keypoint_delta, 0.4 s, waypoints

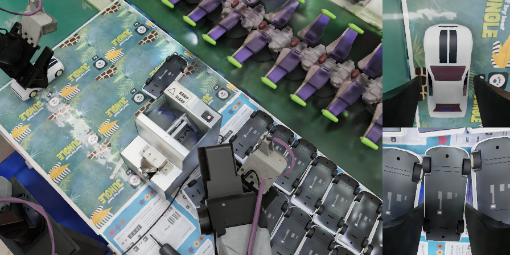R 89 717 144, 33 86 38, 76 -1 -65, 52. L -371 729 453, 31 89 32, 74 -2 -67, 68. Camera 758, 0 92 40, 100 0 0

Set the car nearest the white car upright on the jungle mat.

R507461498503497496479503516 L505460502502501497496501503
